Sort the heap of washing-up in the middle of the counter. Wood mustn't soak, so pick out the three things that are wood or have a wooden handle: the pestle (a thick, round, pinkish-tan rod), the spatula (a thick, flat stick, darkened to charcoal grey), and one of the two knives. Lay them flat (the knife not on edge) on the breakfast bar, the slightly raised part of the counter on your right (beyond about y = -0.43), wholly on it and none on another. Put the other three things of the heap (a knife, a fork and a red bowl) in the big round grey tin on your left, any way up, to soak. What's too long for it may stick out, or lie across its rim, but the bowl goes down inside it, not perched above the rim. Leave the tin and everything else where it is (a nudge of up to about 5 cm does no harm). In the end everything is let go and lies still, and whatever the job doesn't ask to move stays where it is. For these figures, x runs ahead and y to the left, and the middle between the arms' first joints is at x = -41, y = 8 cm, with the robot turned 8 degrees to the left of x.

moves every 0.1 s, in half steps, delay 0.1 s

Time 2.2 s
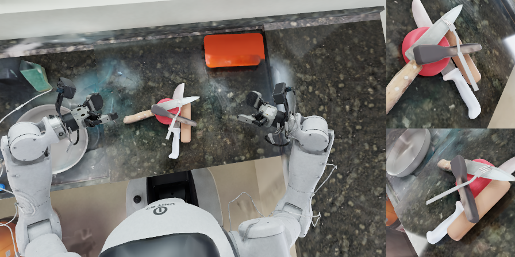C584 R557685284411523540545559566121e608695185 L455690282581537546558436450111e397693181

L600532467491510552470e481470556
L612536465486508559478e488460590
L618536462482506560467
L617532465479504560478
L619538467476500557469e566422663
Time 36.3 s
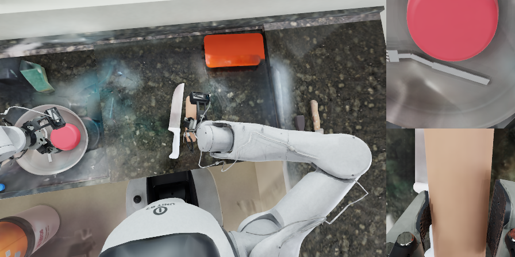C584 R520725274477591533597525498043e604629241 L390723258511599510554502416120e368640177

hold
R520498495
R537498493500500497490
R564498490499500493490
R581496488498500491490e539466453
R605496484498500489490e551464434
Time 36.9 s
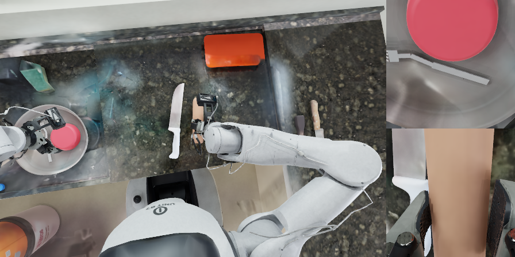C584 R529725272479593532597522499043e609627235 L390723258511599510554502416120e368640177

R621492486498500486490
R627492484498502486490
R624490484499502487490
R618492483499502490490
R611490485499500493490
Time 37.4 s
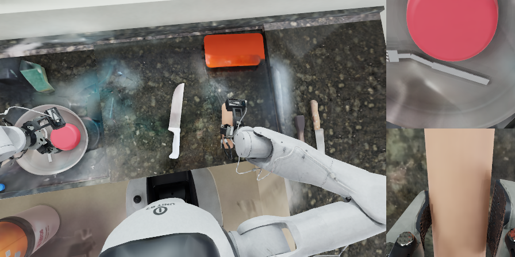C584 R559724266491595529600510500043e622621215 L390723258511599510554502416120e368641177

R614490488500500492490e496426430 L516500499496496504500
R621488489500502489490e475406449 L534500499491492508500
R634490486499502487490 L567500498484488512493
R637492483500502489490 L582498498478484515493
R641492482500502489490 L608498499475482515487
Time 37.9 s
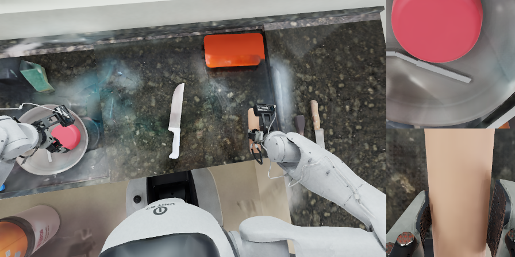C584 R587723262496596527600504501043e621606199 L398723256503600501562499422116e370642185

R639492480502502490490e464444484 L618498498472480517491
R639492480500502492490e468454494 L626500495473480514487
R642494477500502492490 L619498499475478515491
R642496477500502494490 L613496502480476513487
R640494477 L613496502483476511491e583468595
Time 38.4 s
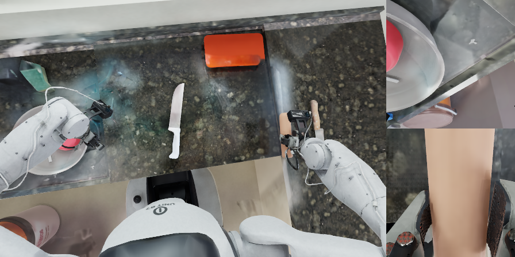C584 R620722257501596528600499502043e615596195 L428723254494597476578490438097e382640212

R639494480502502496490e499502514 L615498500488476505487
R637494480e503510521 L616500502494474503491
R638496473502500496490 L622502499499472499487
R640496474503500497490 L626502498504474496491
R635498476503502500490 L623500498509474495487e552496533
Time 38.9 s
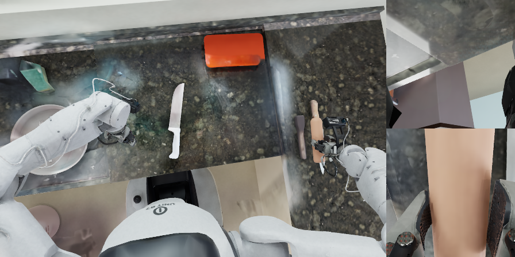C584 R653720252501595530600498503043e617600197 L458723253498595468591488461078e400639228

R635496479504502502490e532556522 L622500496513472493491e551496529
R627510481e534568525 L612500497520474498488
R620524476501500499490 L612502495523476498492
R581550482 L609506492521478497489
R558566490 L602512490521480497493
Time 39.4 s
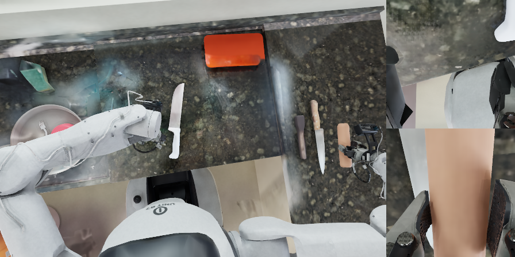C584 R683723247499595532600500503043e625615200 L488723252508598483598489484061e412640235

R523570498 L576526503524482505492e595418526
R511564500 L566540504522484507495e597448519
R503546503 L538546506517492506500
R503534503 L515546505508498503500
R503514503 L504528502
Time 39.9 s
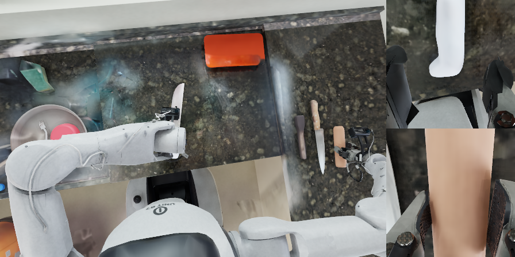C584 R688738246499595532600500503043e630631199 L504731252509600499599491495052e430631240

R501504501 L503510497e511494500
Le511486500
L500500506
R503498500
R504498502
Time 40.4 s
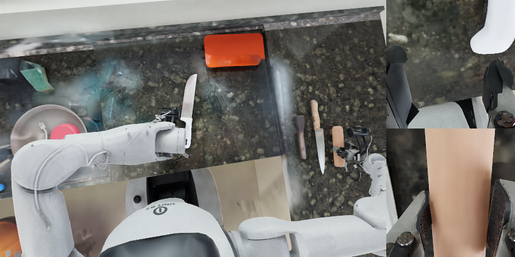C584 R687739246499595533600500503043e630633199 L504733252509600499600491496052e431631240

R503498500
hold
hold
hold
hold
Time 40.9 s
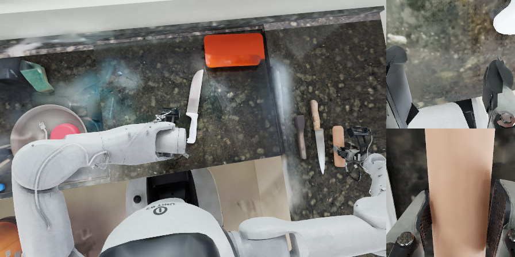C584 R688739246500594533600499503043e630632199 L505733252509600499600491496052e432631240

R500498500500500500520 L514500512
R500498500500500500521 L526500522504502502500
R500484500499500501518 L544502536507504502500
R499470499 L555502542507504502500e579478498
R501444501 L564504552508504500500e592480494
R500430500 L563504562511504503500
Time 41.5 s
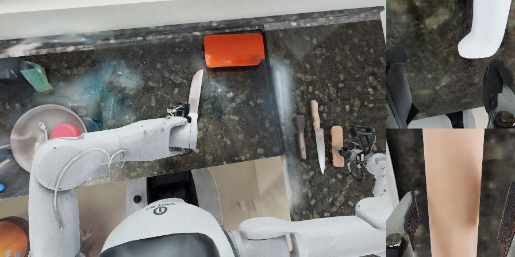C584 R688735246499595532600500503062e629629200 L515734259509600503599491493052e443631240

R500412500 L548524546508502503500
R500402497e474428513 L532542525
R501406499e474436510 L511554506
R503420494 L504552502
R500458497 L501542499
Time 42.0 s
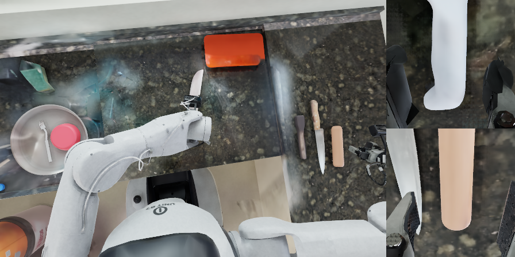C584 R688713246499595532600500503062e625615201 L524742267508599507599493491052e457635238

R500484500 L501534499
L499518499500500500460
Re503500486 L499506499500500500460
Re503502486 L499500499500500500461
R498502504 L499502499500500500471
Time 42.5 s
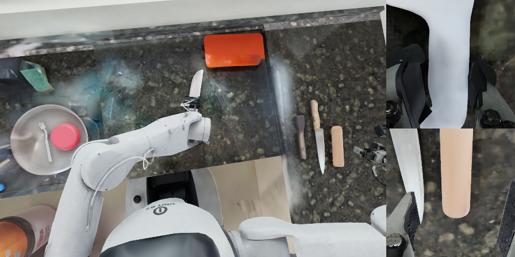C584 R688709246499595532600500503062e623612200 L525747267508599508599493491030e459639238

L499502499500500500471
L499500499500500500471
L493490493
L488480487
L484464482
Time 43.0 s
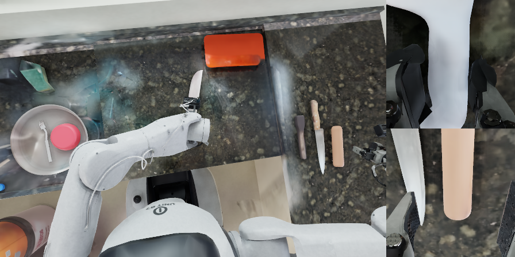C584 R688709246499595532600500503062e624612200 L523746266508599508599493491030e457638238

L480452481
Re505504479 L475442485
Re507504475 L474436489
R497498506 L472434493
L473434495e475430491
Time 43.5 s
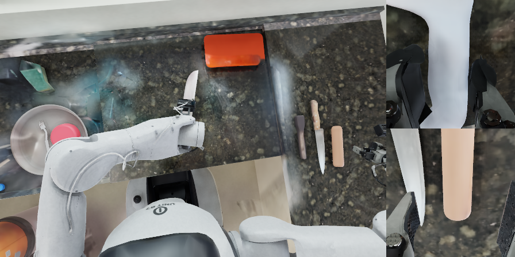C584 R688709246499595533600500503062e625613197 L517734262507599507599493491030e449629240

R502502496 L485460498e492448491
L493484504
hold
hold
hold
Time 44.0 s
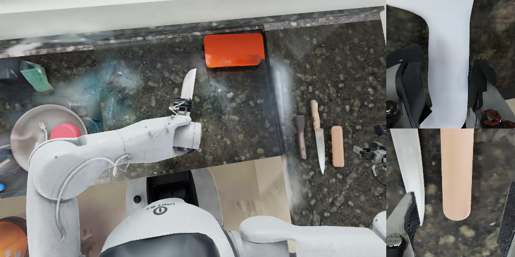C584 R688709246499595532600500503062e625613197 L515727261508599508599493491030e446621239

hold
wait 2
L480500499
L460500498501498501490
L428500499503496500490
L410498494503494500490e442458488
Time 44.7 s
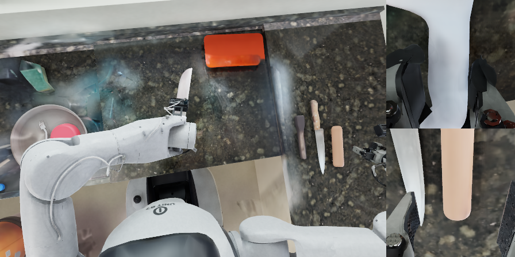C584 R688709246499595532600500503062e625613197 L509727261508599509599493492030e441619238

L384498490501492501490e429450479
L369496491504494504490
L359500492504492502490
L362500489504492502490
L359498489504490502490
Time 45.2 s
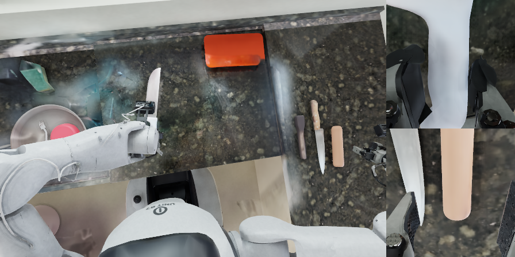C584 R688709246499595532600500503062e625613197 L479727260507599512600493498030e420610232

L362498489504492502490
L359498489504492502490
L359498486501490501490
L360498487501490501490e407500420
L360498490504490502490e410508414
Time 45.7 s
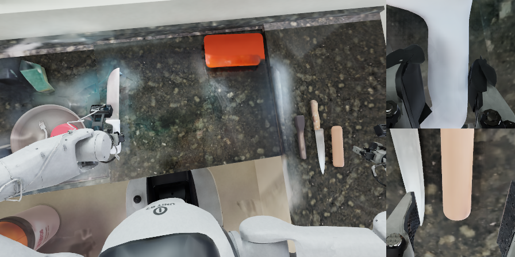C584 R688709246499595532600500503062e625613197 L444726257505599516600495504030e398604217

L363500487503488500490
L362500486503490500490
L359498492504490502490
L355496493504488504490e447518410
L356496494504488504490e451524412
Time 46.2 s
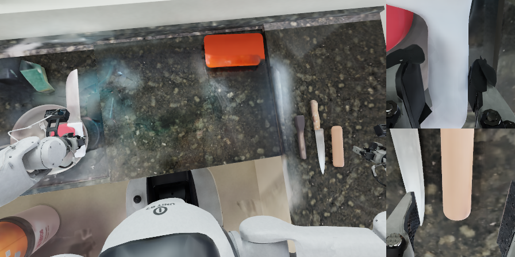C584 R688709246499595532600500503062e625613197 L410726254503598519599495511030e382605197

L360498493506488500490
L357498493504490502490
L355498493506490503490
L367516495504490504490e480532467
L383536494503490503490e481544482
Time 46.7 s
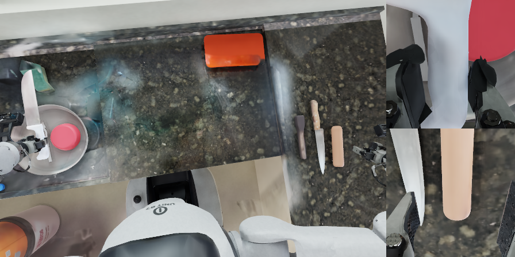C584 R688709246499595532600500503062e625613197 L376726253500597524598496518030e374610181

L422560493501494501490
L446572495
L476576495
L486572494
L496554496
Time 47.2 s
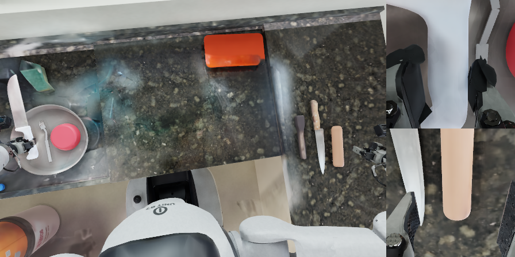C584 R688709246499595532600500503062e625613197 L361741252498597525598496521029e371620184

L497540497
L497520500e498516507
L499506499e497508497
hold
hold
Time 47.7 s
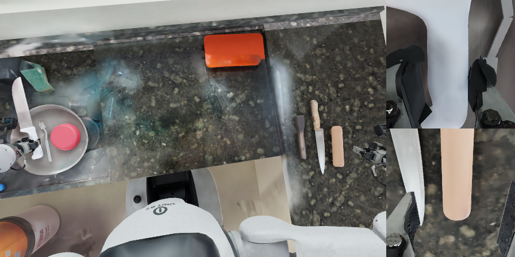C584 R688709246499595532600500503062e625613197 L361748252498597525598496521029e371624188

hold
hold
L499502499500498500517
L499502499500498500517
L500500500500500500516
hold
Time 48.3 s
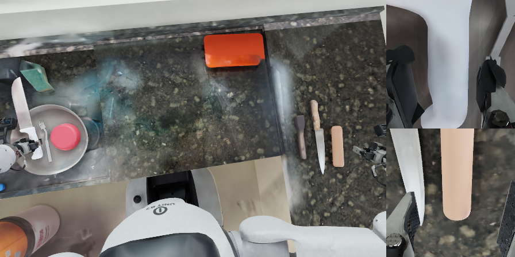C584 R688709246499595532600500503062e625613197 L360748251498597525598497522044e371624187

hold
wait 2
L500482500
L500464500
L500434503
L500414503
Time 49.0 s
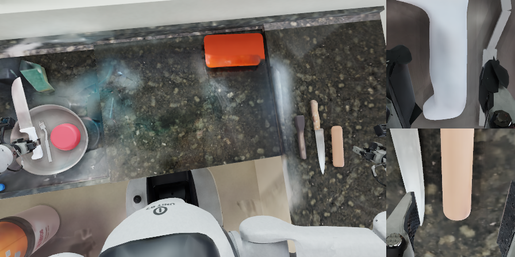C584 R688709246499595532600500503062e625613197 L360743251498597524598497521046e371622184

L502392509e492488418
L501380507e499482422
L505386514506498497500
L500398511
L498444504
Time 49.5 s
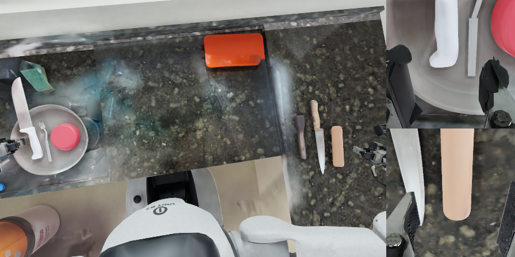C584 R688709246499595532600500503062e625613197 L361718251499597524597496522046e371616169

L499482501
L502502496
hold
hold
hold
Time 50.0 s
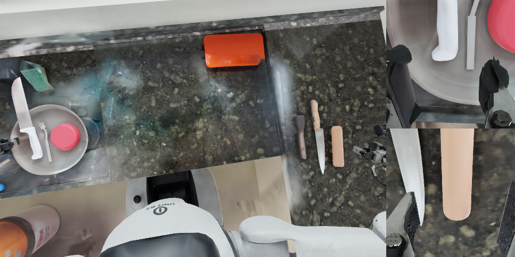C584 R688709246499595532600500503062e625613197 L360713252498597525598496522046e372612168

hold
hold
hold
hold
hold
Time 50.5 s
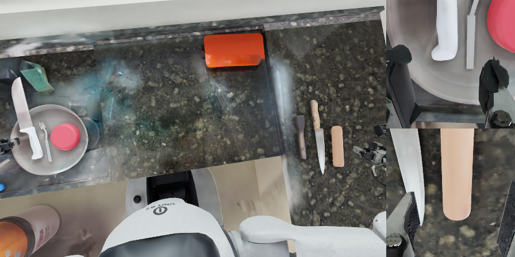C584 R688709246499595532600500503062e625613197 L360713251498597525597496522046e372612168

hold
hold
hold
hold
hold
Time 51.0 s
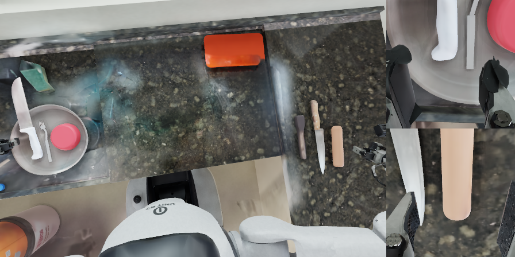C584 R688709246499595532600500503062e625613197 L360713251498597525597496522046e372612168

done
